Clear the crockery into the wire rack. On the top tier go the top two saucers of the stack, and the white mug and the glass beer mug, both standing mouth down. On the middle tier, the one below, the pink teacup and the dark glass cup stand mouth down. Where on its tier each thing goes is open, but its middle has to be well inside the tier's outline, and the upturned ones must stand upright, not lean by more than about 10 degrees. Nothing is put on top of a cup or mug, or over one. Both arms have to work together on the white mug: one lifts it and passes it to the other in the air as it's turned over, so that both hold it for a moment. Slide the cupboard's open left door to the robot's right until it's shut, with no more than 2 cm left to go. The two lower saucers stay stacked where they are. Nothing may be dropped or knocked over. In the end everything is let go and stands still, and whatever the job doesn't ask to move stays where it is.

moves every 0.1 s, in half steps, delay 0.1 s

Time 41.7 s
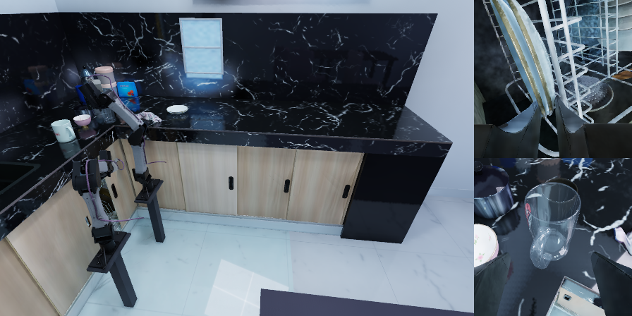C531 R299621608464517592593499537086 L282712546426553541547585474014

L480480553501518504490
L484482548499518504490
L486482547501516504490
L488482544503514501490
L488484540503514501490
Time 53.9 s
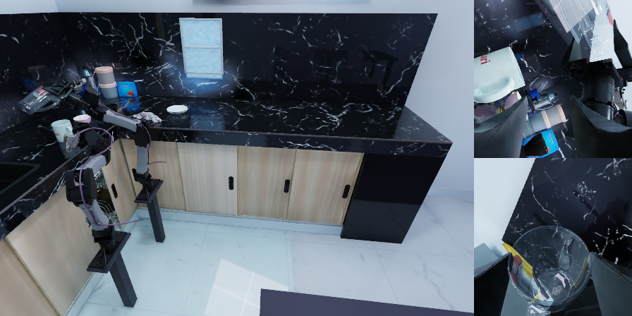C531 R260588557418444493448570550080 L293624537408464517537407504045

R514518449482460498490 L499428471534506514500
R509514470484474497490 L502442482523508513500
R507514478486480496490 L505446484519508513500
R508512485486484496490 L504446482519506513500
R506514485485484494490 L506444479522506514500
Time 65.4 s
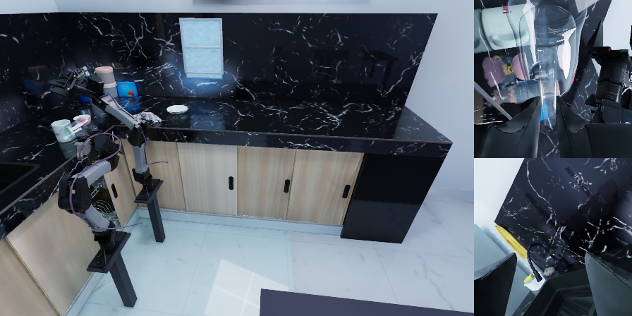C531 R264581566412454485455567559072 L312635536407481532519402497016

R465546558518536479491 L546546497487508494490
R467550560522538478495 L556556496485512494490
R466542556517534482500 L539540497490508495490
R470546555521534480500 L533544497490506497490
R471554556524536477500 L535554499489506498490
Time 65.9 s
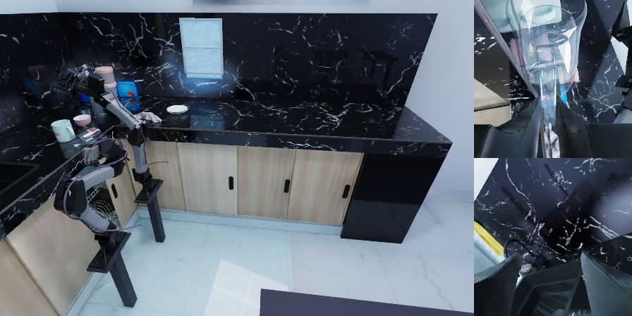C531 R265584568408462489466562571064 L320645535408489538515401507016

R471558556525536475500 L540562499486508496490
R473560558531536473492 L536570500486506496490
R475566557535534471492 L530570500492504496490
R476562553531530475495 L521558499496502495490
R476564553531528473500 L519564506497502497490
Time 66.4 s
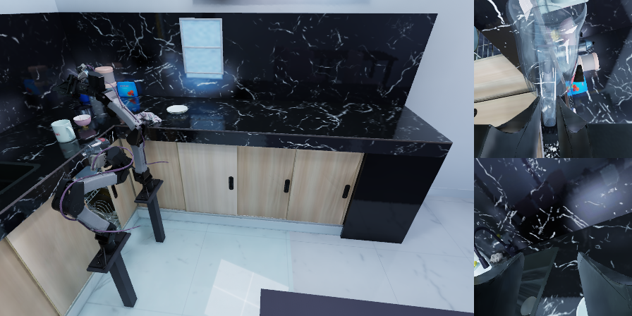C531 R266590571403475493481553583056 L327659534409494542515403519016

R476568553532528470500 L519570513499504498490
R476568553532528470500 L520574516497506499490
R477570550532524470492 L519586525494506500490
R476572548532522470492 L516586528501506497490
R477574546534520469495 L515590531503506497490
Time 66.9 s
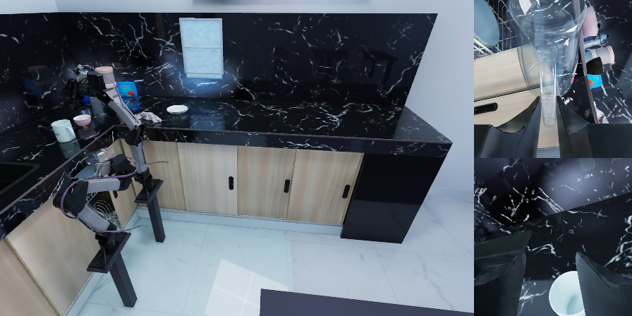C531 R267598573401491496493539592049 L329676535410497543515404524016

R477562544526520476500 L513564525505506496490
R476566540527518474500 L501560521507502496490
R477576537527516468500 L489564518511498494490
R474582534530514464500 L484580520507496496490
R469584534533510466493 L464574512507488496490
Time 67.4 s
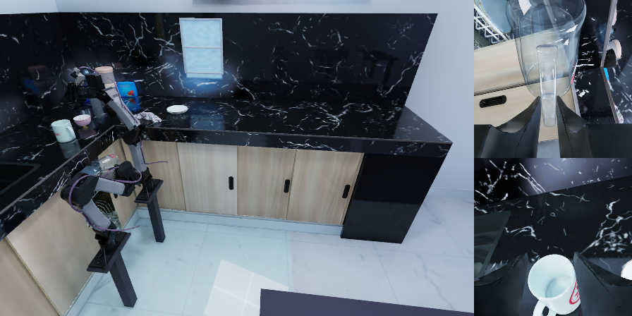C531 R267605575400502497498527596048 L330688539411497545515404522016

R470584531533508466493 L453552503511482494490
R474580530531508468500 L449536498515480493490
R476566529527508474500 L459530497511482494490
R478564529523508475500 L466522493511484494490
R478564529521508474500 L469516489511484494490
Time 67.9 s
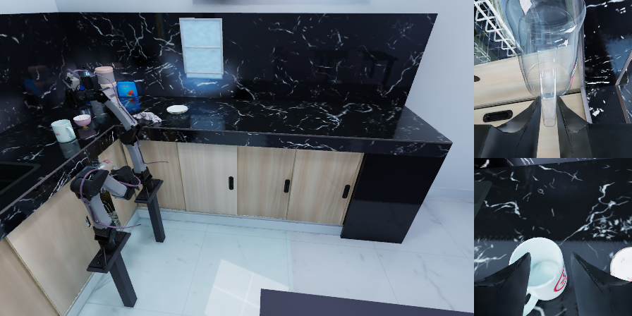C531 R265614575401515496498514599042 L322696540407497536511402519016

R480564528519508475500 L470512487513482494490
R478558529518508477500 L472512486511482494490
R482556527518508477500 L475514487509482495490
R481556525516508478500 L475512487507484496490
R479556526516508478500 L475512489505484496490
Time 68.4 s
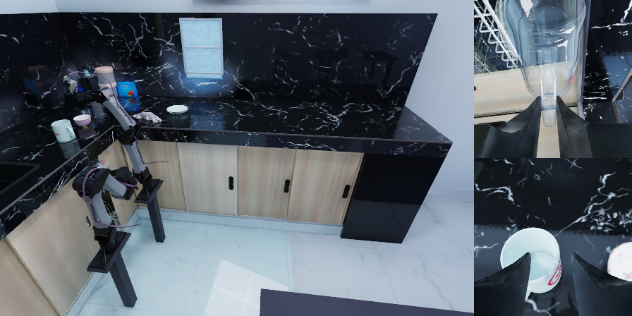C531 R264619574403523495496507600042 L317697538404497529507401513016

R482556527516508478500 L478508491507486496490
R482552527514510480500 L484510495505488496490
R484544527511510483500 L490508497505492496490
R486544528509510484500 L494508500505494496490
R486542528509512484500 L494504500505494496490
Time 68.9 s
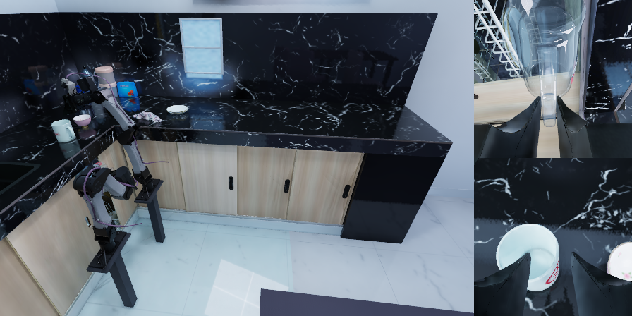C531 R263621574404526494495504600042 L314698537403497525506401514016

R488542527509512484500 L494498500509494497490
R492536526508512485500 L495492497511494496490
R493536523506510485500 L495494497508494497490
R491522516506506492500 L496498499504494499490
R491514511503504495500
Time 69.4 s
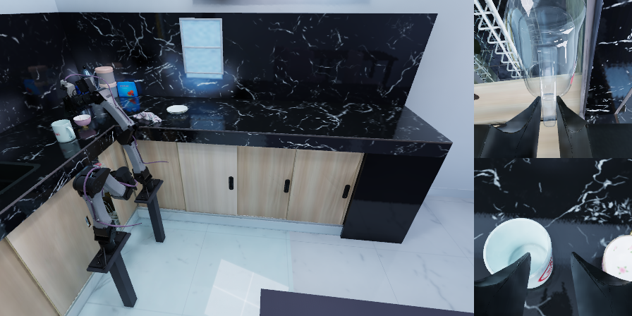C531 R263625576405531499499502600042 L314698536403498523505401511016

R494508506 L499500504
R494506502 L501502504
R498504501 L501502504
hold
R504496499
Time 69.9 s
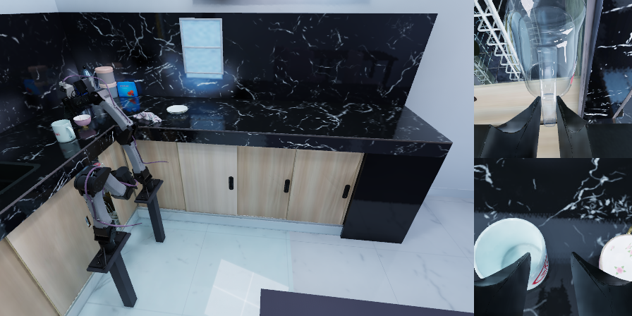C531 R261626578406533500501500600042 L314698537402498521504401510016

R504496499
R504494499
R504494499
R502494499
hold
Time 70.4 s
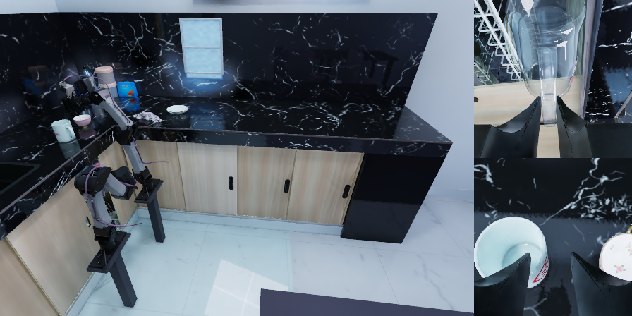C531 R262626577406533500501500600042 L314698537402498521504401511016

hold
L479498513504492499490
L455498524506482500490
L439500527508476499490
L440506522504476499490
L443510517496478499490
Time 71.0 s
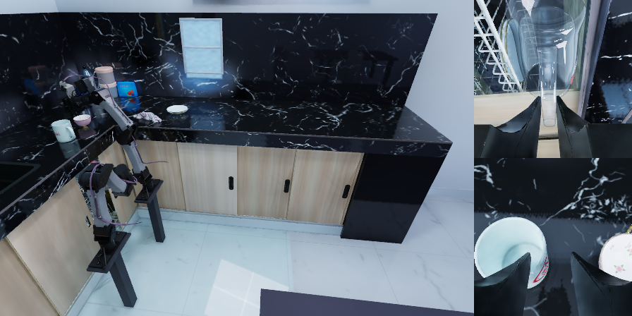C531 R262626577406533500501500600042 L306698541401498512503400507016

L444508515494480500490
L441508514490482501490
L441510514484482501490
L441504512477482501490
L442500509473484501490
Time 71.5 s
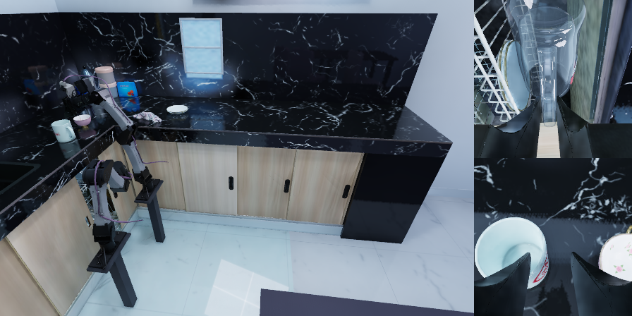C531 R262626577405533500500500600042 L294699545400498497502401510016

L454496501466486499490
L465496495461490498490
L476498491461494496490
L480500492461496496490
L487504492461496496490
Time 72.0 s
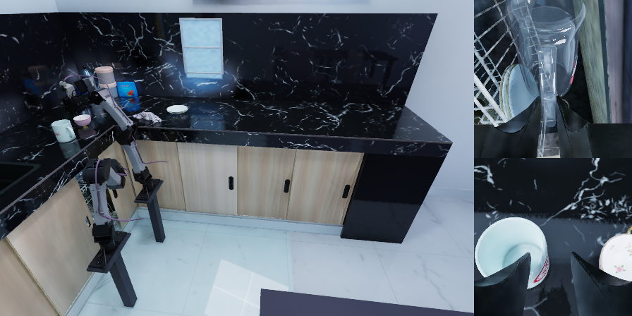C531 R262626577405533500500500600042 L285700544401498487498405532016

L489500491465498497490
L490502491465500497490
L491508492463500496490
L493510492465500495490
L494510489463500496490
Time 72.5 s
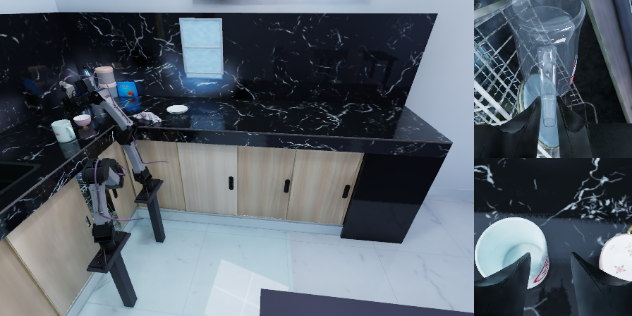C531 R262626577405533500500500600042 L283701542401498484494412548016

L494508487465500495490
L493508485463500496490
L490504484463500496490
L490502482463500496490
L488500483461502498490
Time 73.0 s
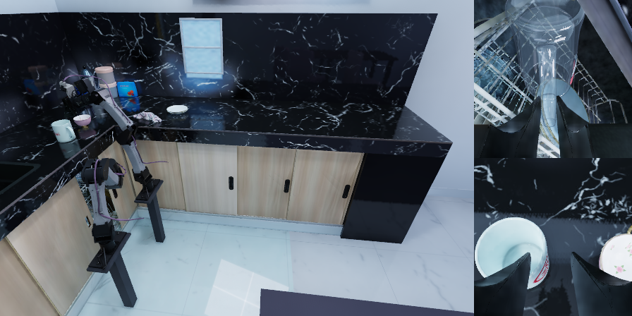C531 R262626577405533500500500600042 L282703540402499483490424564016

L487498486461506498490
L487502487458510502490
L489502491459514503490
L490504491459516503490
L492512490454514503490
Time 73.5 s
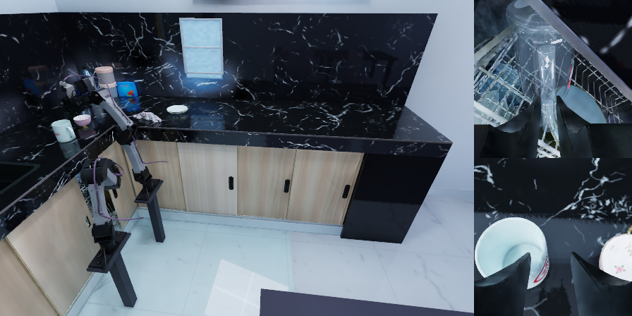C531 R262626577405533500500500600042 L279703538401496484490439579016

L494510489456514502490
L497512486454512501490
L497512486454510501490
L498514482454508501490
L499514479451506500490
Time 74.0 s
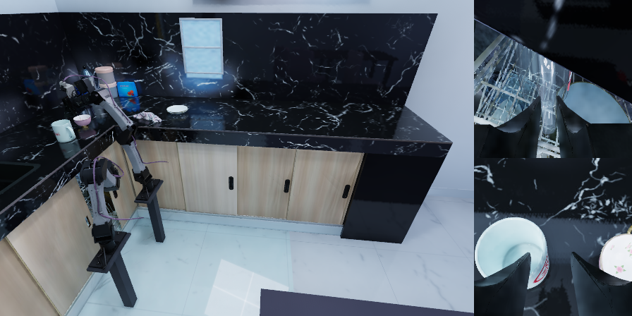C531 R262626577405533500500500600042 L278703539401492492496455589016

L499518479449506498490
L499520479449504498490
L501518478451504498490
L502520482454502495490
L504520486458502493490
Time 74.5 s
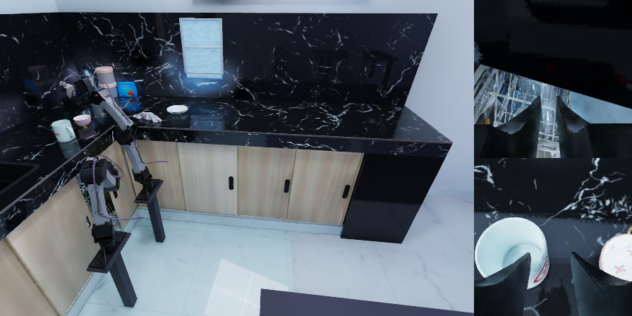C531 R262626577405533500500500600042 L278704539400491497499475597016

L504518486469502496490
L503516484478500497490
L501516485480500498490
L501516485482500498490
L501516485482500498490
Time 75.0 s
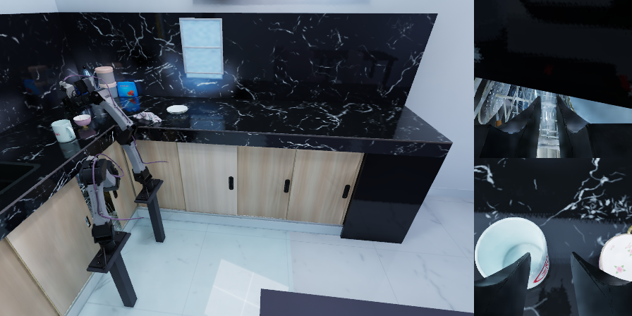C531 R262626577405533500500500600042 L278704539400492497499482598016

L502516487484500497490
L502516487487500498490
L500514487491500499490
L499512485495498497490
L499512485499494496490
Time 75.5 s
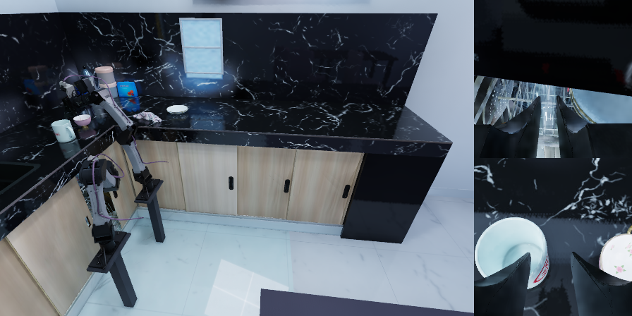C531 R262626577405533500500500600042 L278704539400491502503489599016

L500510487501494497490
L501510489503494497490
L501510489501494497490
L501510491501494497490
L499510492
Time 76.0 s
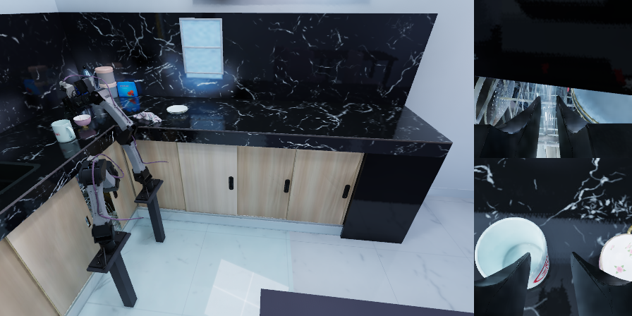C531 R262626577405533500500500600042 L278704538400491501502489599016

L499510492
L500510494
L500510494
L501510496
L501508496
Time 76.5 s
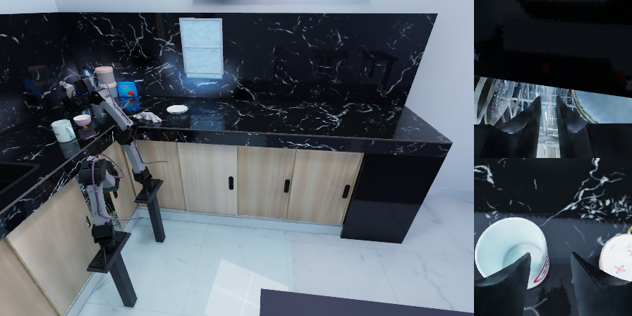C531 R262626577405533500500500600042 L278704538400491500501487599016

L501508497
L499508498
L499508498
L500508500
L500508500
L500508500
L500508500
L500508500
L500508500
L498506501494504502490
L497506503491510503490
L496504506487514506490
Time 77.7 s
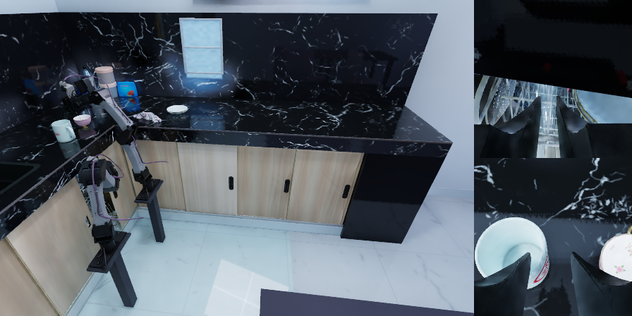C531 R262626577405533500500500600042 L278704537400491499501486599016

L495502510484518508490
L494502513482520508490
L493498517480524509490
L494496521480526511490
L495494523482526510490
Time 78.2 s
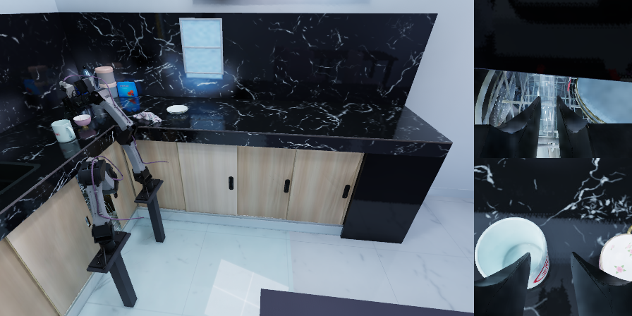C531 R262626577405533500500500600042 L277705537401489506507491599016

L496494527484526510490
L498492530487524511490
L500492538491522510490
L505492545492522509490
L505490553494522508490
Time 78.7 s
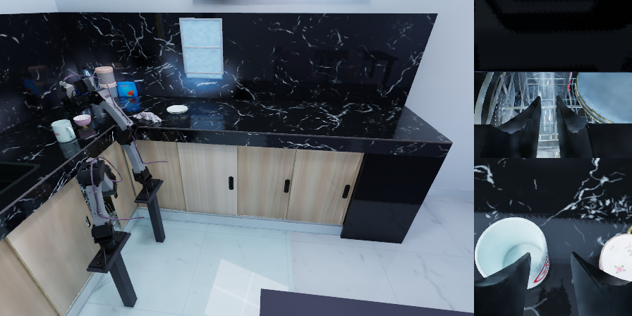C531 R262626577405533500500500600042 L276705537402487512513497599016

L505490559496522508490
L507490565499524509490
L509490571499524509490
L510490573499526509490
L509488575499526509490
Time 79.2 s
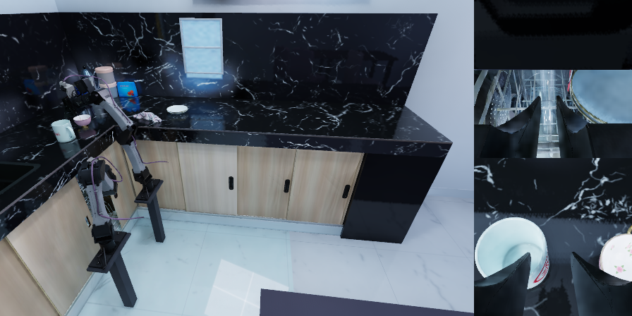C531 R262626577405533500500500600042 L276705539402486513513497599016

L511488576499528509490
L511488581499528509490
L511486581499528509490
L511486583501530510490
L513484582501530510490
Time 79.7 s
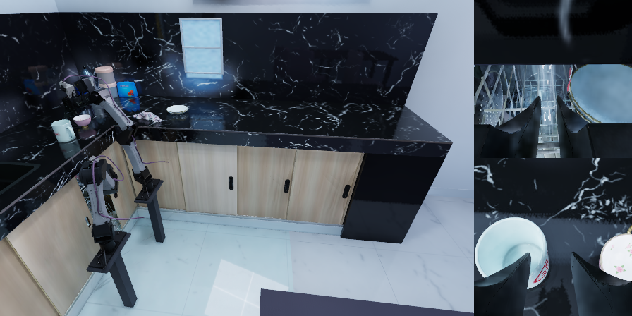C531 R262626577405533500500500600042 L276705544402486515515496599016

L513486582501530510490
L513486582501530510490
L514486584501530510490
L514486584501532510490
L516486583501530510490
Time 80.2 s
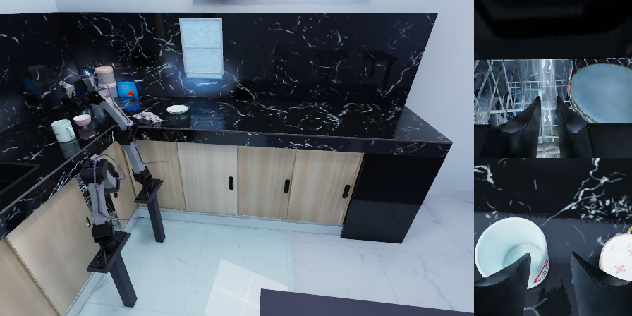C531 R262626577405533500500500600042 L277705549403485518519495598016

L515484582501530510490
L514484580501530510490
L515484575501530510490
L516484577501530510490
L515482582503532509490
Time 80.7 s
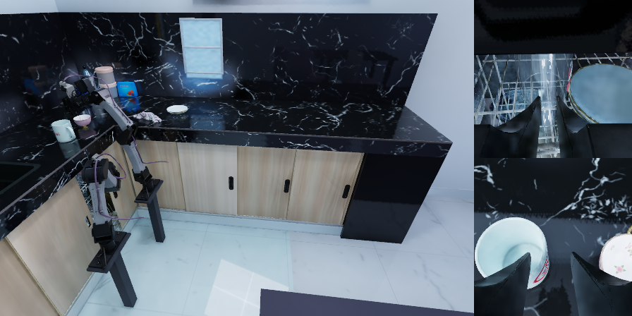C531 R262626577405533500500500600042 L277706552403484519520495598016

L516482583504532511490
L515484575501532510490
L514486567501528510490
L514484561501526510490
L513486557501526508490
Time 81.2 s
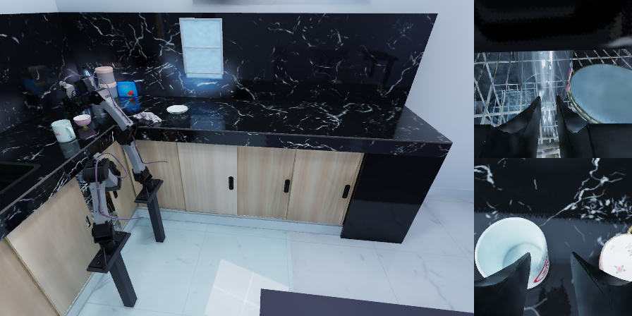C531 R262626577405533500500500600042 L277705555404483522523495597016

L514486554501524508490
L514484554501524508490
L513484551503522508490
L511484539503520508490
L510484535503518508490
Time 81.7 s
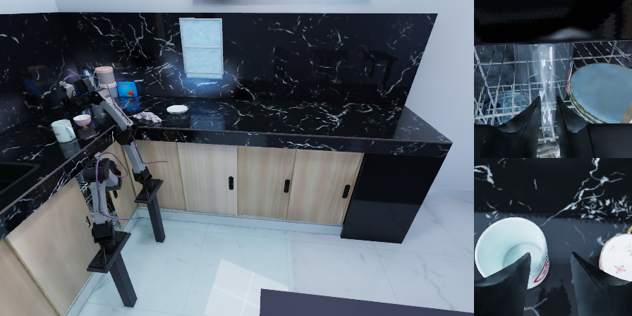C531 R262626577405533500500500600042 L278706558405483524526495597016

L509486533502518506490
L509486533502518506490
L508484531502518506490
L508486531502518506490
L508484531503518508490
L508484531503518508490
L508486531502516506490
L508486529502516506490
L506488517504510505490
L503488503
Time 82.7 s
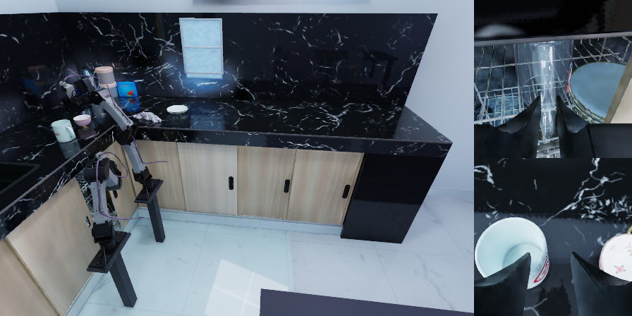C531 R262626577405533500500500600042 L278706562407481532533497594016

L501488497
L500488494
L500490494
L500490494
L500490494
L500490494
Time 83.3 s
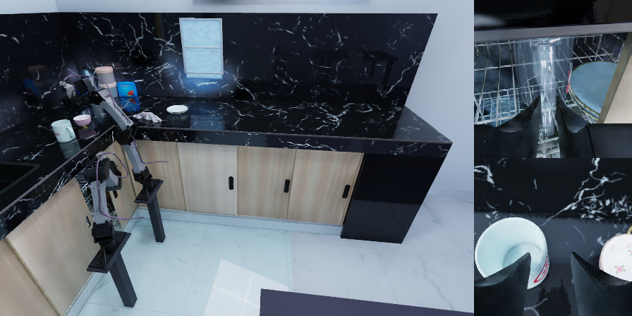C531 R262626577405533500500500600042 L278706563408480533534496594016

L501490496
L501490496
L501492496
L501492496
L499492498
L499494498
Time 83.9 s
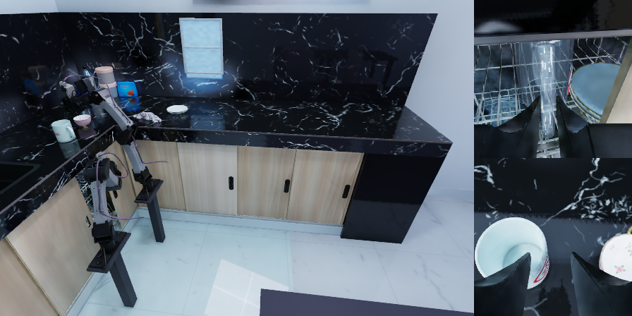C531 R262626577405533500500500600042 L278705562407480532533495594016

L500494500
L500494500
L499494498
L499494498
L500494500
L499494498
L499494498
L499494498
R487510494 L499494498500500500514
R473518488 L500494500500500500512
R469530483 L500496500500500500510
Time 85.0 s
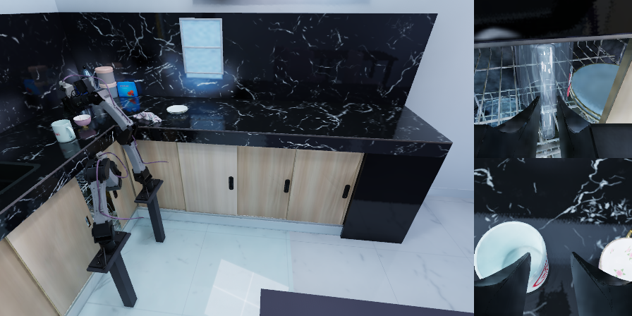C531 R258627577405532500500501600042 L278702562407479531533494594027

R474528479 L500514500
R485522488 L515528495491500492500
R494518496 L528528490490500491500
R502512499 L540522482492500488500
R505508496 L542520473495498485500
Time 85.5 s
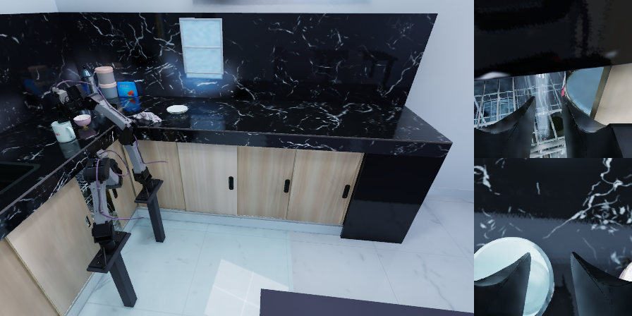C531 R251634575406534499499501600042 L281702563408481533534496594027

R509504495 L539522466495496485508
R511500496 L539524459495496485508
R514496497 L546528449493496485505
R514496497 L552528440493496485500
R514496497 L555528431491496486500
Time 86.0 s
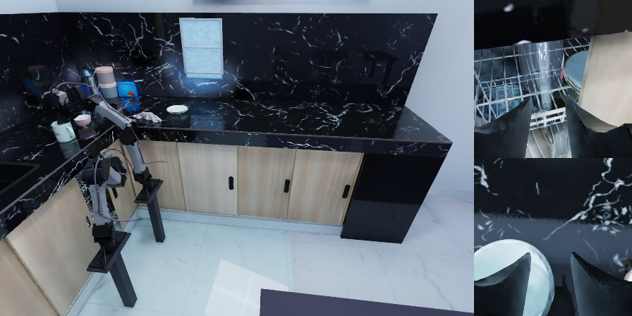C531 R250635575406533499500501600042 L291701558407489536536498593035

R514496497 L548530429491494486500
R514496497 L538530437492492488500
R512498498503502501460 L519530456495492491500
R508498497503500501460 L505530471498492494500
R503502501502502499480 L497534478497492497500
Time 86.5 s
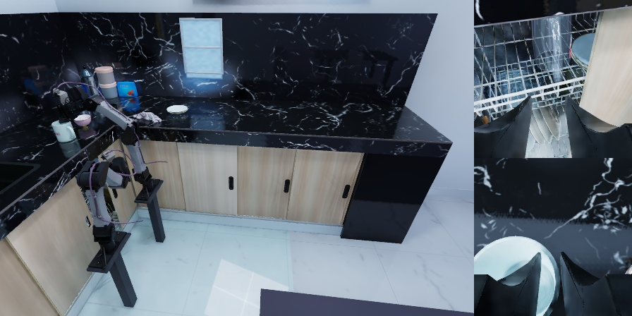C531 R252634574405532500500501600018 L300700550407495536536500593035

R496508501501500497484 L497534480495494497500
R494508502501500497484 L498534482492496496500
R494506502501500497484 L499534484492496496500
R494508502 L498524488495496497500
R494506502 L500514494
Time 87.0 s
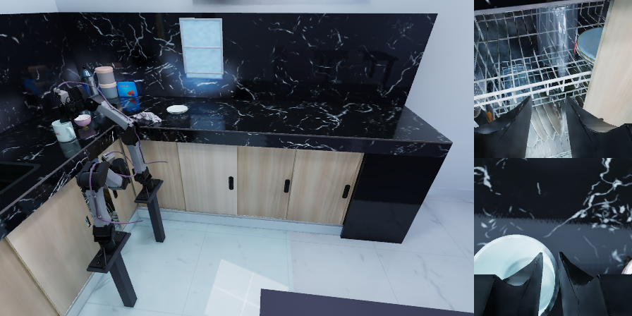C531 R253634574405532500500500600016 L300703548406496534535500594035

R494506502 L499512496
R494506502 L499510498
R496492501 L500508500
R496480501 L501506502
R504470501500500506490 L501506502
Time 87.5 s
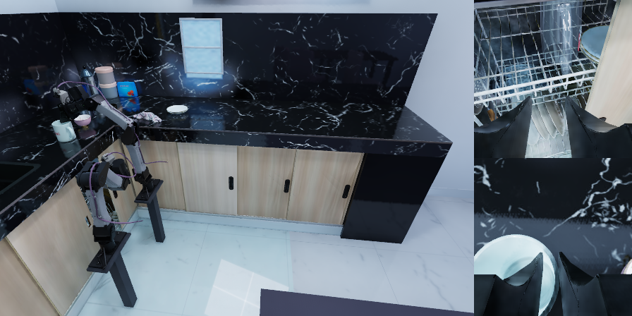C531 R252634575406535501501500600016 L300704547406497534534500594035

R512462498501498515490 L501506502
R520460497500498519490 L501504502
R524462496499498517490
R530462496499498515490
R528460497499498515490
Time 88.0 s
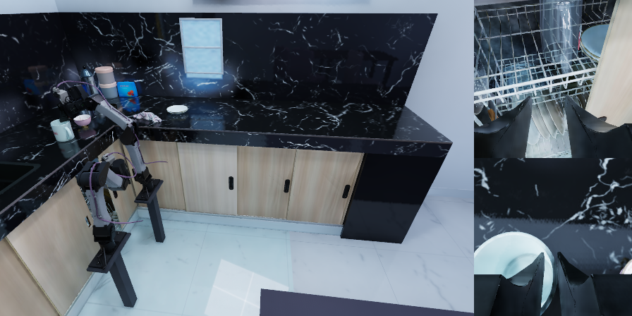C531 R252633575405532501501500600013 L300704547406497534534501594035

R528458497499498517490
R530456496498498518490
R530456496498498518490
R528456495497498516490
R527458493499498515490
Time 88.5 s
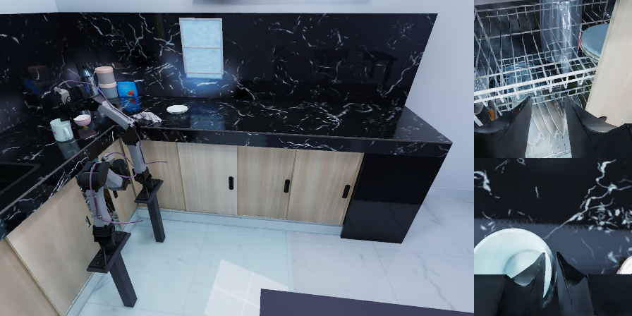C531 R253632575404529501501499600011 L300704547406497534534501594035

R527458493499496515490
R526458495499498515490
R526458495498498513490
R523458494498498513490
R521462495498498513490
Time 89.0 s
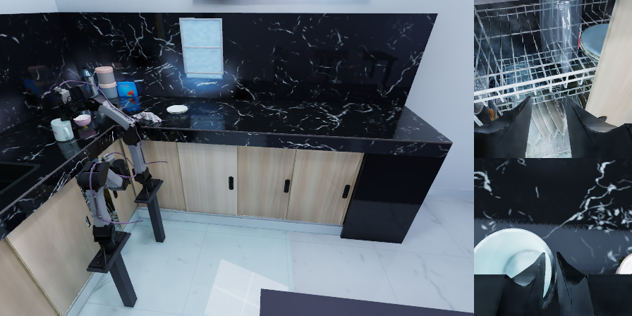C531 R254631575404528501501499600011 L300704547406497534534501594035

R518466496498498511490
R511478496498498507490
R501494497
R493500498
R494500500
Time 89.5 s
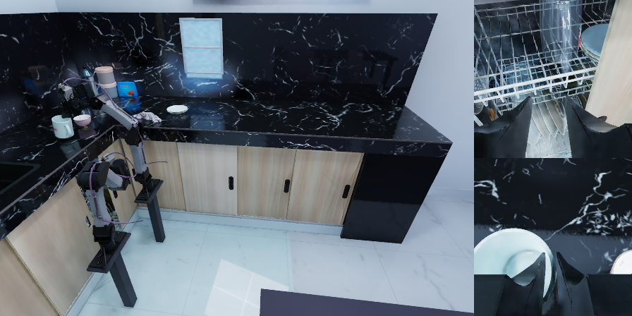C531 R257627574403523500500499600011 L300704547406497534534501594035

R494500500
R492504501
R490510501
R490512501
R494508502
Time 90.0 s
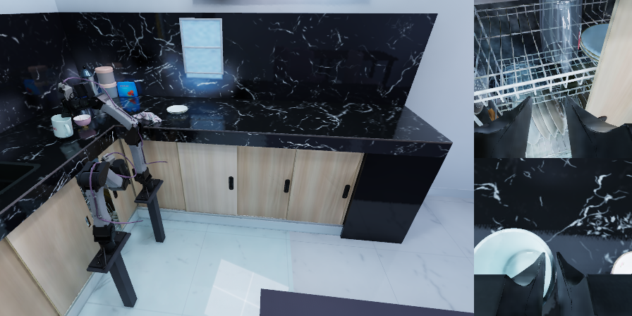C531 R257626574403523500500500600011 L300704547406497534534501594035

R498504501
hold
hold
hold
R489500487491496503490 L507470502497500503500
R478498474483492506490 L514442504494500506500
